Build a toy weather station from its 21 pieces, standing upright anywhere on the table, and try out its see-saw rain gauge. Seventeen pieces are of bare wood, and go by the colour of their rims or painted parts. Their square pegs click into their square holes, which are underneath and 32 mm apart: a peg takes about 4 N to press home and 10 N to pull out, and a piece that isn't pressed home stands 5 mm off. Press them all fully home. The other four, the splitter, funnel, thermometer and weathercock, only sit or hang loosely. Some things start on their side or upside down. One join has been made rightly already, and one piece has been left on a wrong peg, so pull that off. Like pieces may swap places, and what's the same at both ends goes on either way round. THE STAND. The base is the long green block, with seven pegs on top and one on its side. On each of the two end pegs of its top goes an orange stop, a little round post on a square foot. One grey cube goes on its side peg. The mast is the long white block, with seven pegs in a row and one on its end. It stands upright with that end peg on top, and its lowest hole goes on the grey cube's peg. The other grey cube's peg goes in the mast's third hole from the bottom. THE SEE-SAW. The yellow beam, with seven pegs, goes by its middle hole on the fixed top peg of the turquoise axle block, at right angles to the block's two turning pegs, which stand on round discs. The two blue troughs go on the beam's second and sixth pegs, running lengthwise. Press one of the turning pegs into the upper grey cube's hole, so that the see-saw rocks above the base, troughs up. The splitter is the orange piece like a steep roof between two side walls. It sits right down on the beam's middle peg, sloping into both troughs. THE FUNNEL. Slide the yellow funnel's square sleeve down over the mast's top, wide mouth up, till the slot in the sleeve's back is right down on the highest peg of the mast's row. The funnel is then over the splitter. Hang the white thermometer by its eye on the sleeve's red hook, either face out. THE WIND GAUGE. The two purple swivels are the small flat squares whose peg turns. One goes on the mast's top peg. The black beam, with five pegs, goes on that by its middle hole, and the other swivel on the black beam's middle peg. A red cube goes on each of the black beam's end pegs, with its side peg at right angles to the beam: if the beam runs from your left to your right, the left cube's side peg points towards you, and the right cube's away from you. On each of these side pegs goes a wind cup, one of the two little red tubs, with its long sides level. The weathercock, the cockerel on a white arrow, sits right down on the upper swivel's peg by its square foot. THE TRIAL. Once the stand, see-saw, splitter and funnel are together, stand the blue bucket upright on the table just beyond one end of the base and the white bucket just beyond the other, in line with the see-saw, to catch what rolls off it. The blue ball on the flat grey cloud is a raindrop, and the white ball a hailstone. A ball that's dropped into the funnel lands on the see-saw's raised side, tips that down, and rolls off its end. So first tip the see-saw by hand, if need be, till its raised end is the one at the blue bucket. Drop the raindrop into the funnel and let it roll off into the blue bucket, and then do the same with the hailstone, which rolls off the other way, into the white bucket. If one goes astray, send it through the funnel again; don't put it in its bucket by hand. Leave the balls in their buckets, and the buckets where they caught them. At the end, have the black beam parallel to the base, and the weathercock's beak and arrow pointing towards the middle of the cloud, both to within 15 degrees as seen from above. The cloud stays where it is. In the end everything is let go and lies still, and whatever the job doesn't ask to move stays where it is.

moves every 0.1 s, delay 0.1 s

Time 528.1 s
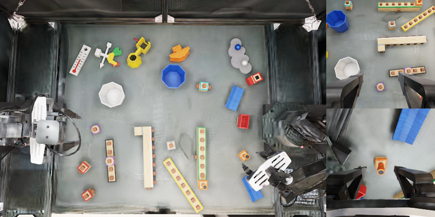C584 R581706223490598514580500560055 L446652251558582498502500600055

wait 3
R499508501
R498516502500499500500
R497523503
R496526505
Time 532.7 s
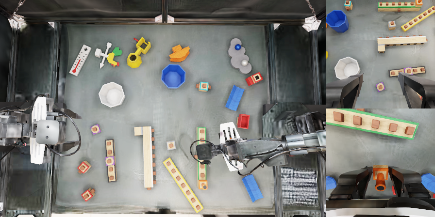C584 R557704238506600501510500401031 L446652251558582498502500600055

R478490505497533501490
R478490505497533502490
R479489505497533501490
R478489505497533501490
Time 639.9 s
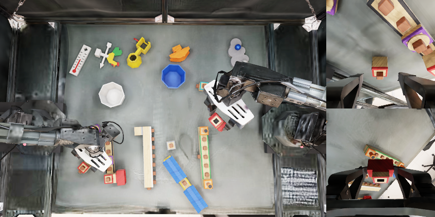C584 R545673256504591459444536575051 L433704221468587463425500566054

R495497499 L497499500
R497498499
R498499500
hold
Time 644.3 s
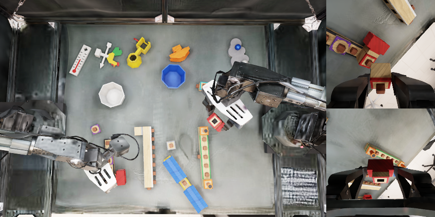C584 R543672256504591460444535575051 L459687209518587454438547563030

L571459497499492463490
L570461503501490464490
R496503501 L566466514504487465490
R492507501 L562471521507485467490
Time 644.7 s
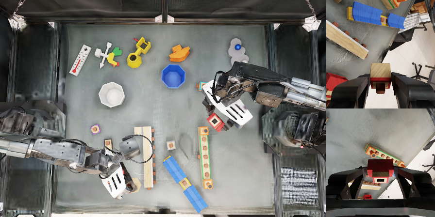C584 R543672256504591460444535575051 L481677209556571457457569558030

R482514502 L554478532510482470490
R475518503 L543482532510485474490
R482513501 L529489528510487483490
R476517503 L523494537514483486490
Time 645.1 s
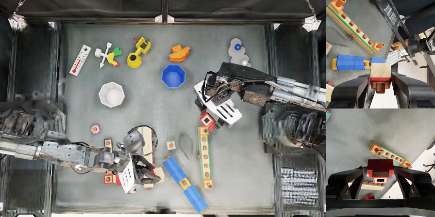C584 R538677257504591460444536575051 L499670218583550475472576559030

R467524505 L522498549515477485490
R460530506 L516501557518474486490
R459531506500498501490 L511502559522475488490
R462527505 L502503555523477491490
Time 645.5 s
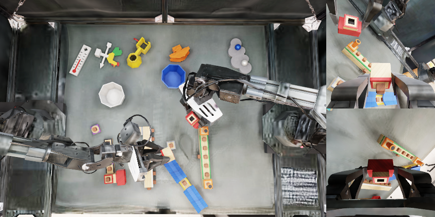C584 R526686259504591460445536575051 L505671234592538507468568566030

R466524504 L497504552523479494490
R472517503 L493504544521482497490
R476511502 L491505538519484499490
R480499501 L490505529516487500490
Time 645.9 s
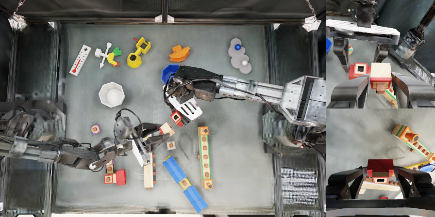C584 R515695261505591459444536575051 L504674252589527537454552572030

R484490499 L491505522514490500490
R488486498 L493504515511493501490
R491486498 L495502511508495501490
R495489499 L498500506505498500490
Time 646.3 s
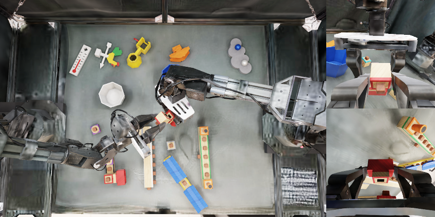C584 R510693261504591459443536574051 L501677260583521551445540573030

R498493499 L500498502503500499490
R500496499 L501497500
R500497499 L501496500
R500497499 L501496500
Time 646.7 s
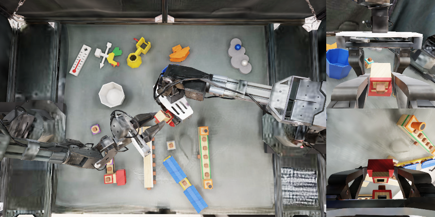C584 R509692261504591459443536574051 L501677261582521553444538573030

R500497499 L501496500
R500497499 L501497500
R500497500 L500498500
R500496500
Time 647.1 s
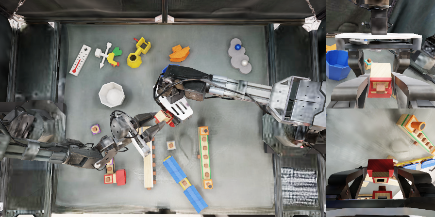C584 R509692261505591459443536574051 L501676261583519553444538574030

R500496500
R500497500
R499497500
R499498500
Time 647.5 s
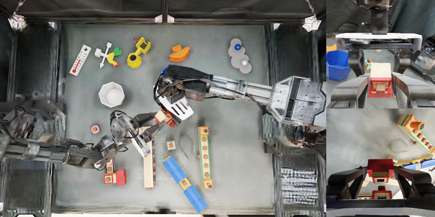C584 R509692261505591459443536574051 L501676261583519553444538574030

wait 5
R500499500
R499498500
R499498500500500499490
R498498499
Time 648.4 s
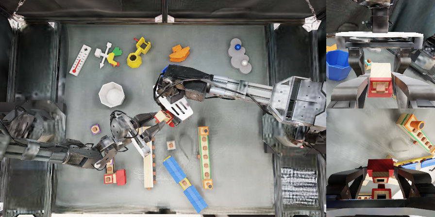C584 R508691261504591460443535574051 L501676261583519553444538574030

R499499499
R499501499
hold
R500503501
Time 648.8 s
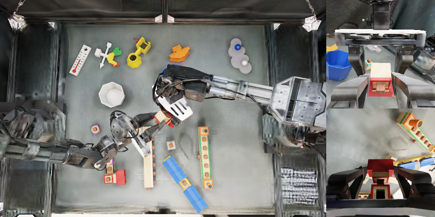C584 R508689260504591460443535574051 L501676260583519553444538574030

R500503500
R500504500
R500504500
R500504500
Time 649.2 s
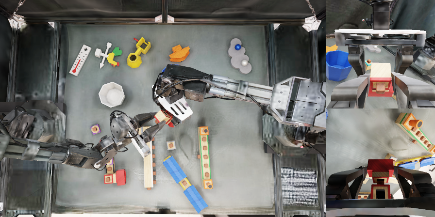C584 R508689260504592460443535574051 L501676261583519553444538574030

R500502500
R500502500
hold
hold
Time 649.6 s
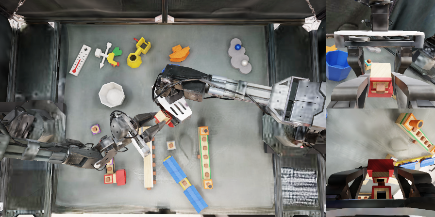C584 R508690260505591460443536574051 L501676260583519553444538574030

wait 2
R500500500
R499500499
R499498499
R498497499
R499496499
R499496499
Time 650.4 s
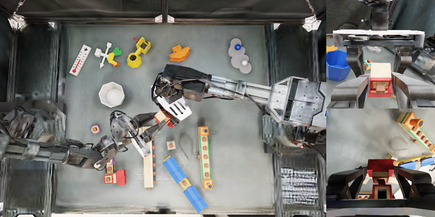C584 R507689260505591460443536574051 L501676260583519553444538574030

R498495499
R497494499
R497495499
R497495499
